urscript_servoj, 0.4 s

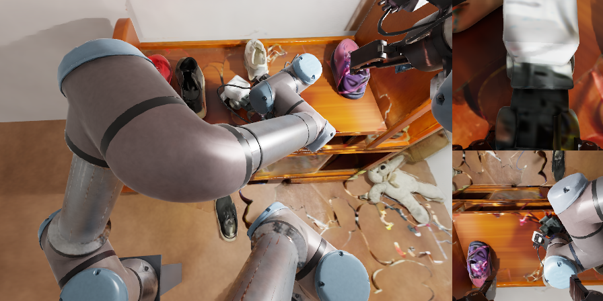R joints 44 -126 110 -95 -70 -40, 378 -319 1081, 48 0 -88, 2 100 1, 87. L joints 34 -52 87 -121 -72 77, 547 -179 681, 20 23 -95, 74 -68 0, 78. Camera 66 -3 1420, 41 -5 -91, -7 -100 2
servoj([0.7656, -2.1931, 1.9250, -1.6563, -1.2250, -0.7039]) # right
rq_move(1) # right
servoj([0.5912, -0.9118, 1.5202, -2.1061, -1.2607, 1.3383]) # left
rq_move(27) # left

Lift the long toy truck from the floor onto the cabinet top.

rq_move(0) # left
